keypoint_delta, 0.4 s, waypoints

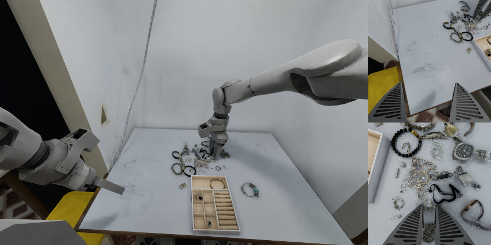R 165 562 569, 0 100 0, -32 0 95, 29. L -248 432 301, 15 91 38, 93 0 -36, 119. Base. Camera 577, 1 53 85, 100 -2 0

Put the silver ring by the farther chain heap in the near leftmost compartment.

R497500498500500506503500495 L500500500500500500500500500 B500500500
